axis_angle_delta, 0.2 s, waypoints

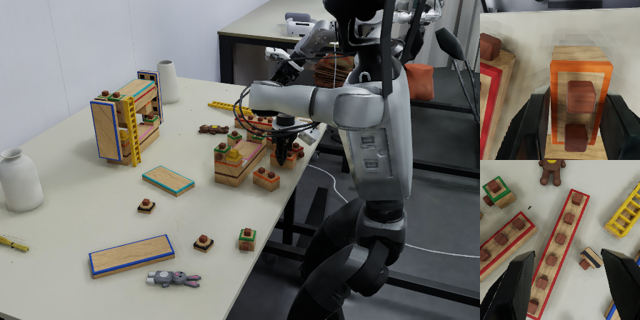R 303 -269 130, 58 24 -78, 38 -93 -1, 47. L 197 -59 22, -1 -1 -100, 5 100 -1, 31. Camera -87 1000 638, 31 -81 -49, -93 -36 0

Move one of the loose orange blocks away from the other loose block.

right position: 0.0 0.0 0.0; rotation: -0.60 0.69 -0.40 0.1; gripper: 4.7
left position: 0.2 0.2 -0.4; rotation: -0.07 -1.00 -0.05 0.8; gripper: 0.0
